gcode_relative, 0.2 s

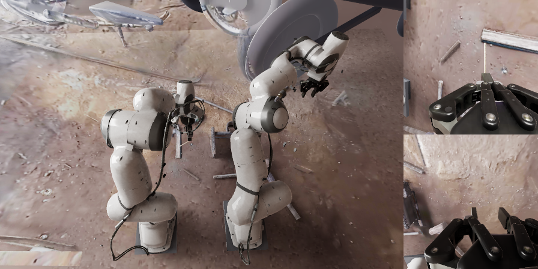R 551 -578 317, -9 -2 -100, -3 -100 2, 46. L 412 51 122, -43 -2 -90, 89 18 -43, 3. Camera -164 11 1269, 46 -2 -89, -4 -100 1

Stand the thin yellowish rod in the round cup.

T1 G91 G1 X2.6 Y-25.8 Z6.4 A0.0 B-1.2 C0.2 S45.6
T2 G91 G1 X4.5 Y-14.6 Z6.6 A-2.2 B0.1 C-4.5 S0.0
